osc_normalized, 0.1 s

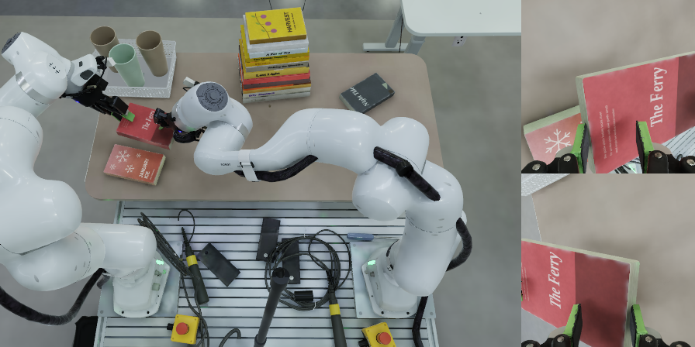R 359 288 171, 26 48 -84, -20 -82 -53, 46. L 400 424 176, -5 -51 -86, -32 -81 50, 46. Camera -215 16 1171, 40 0 -92, 0 -100 0

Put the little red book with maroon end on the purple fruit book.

[0.066, -0.085, 0.088, 0.001, -0.004, 0.024, -0.06, 0.054, -0.081, 0.090, -0.005, 0.005, 0.024, -0.05]
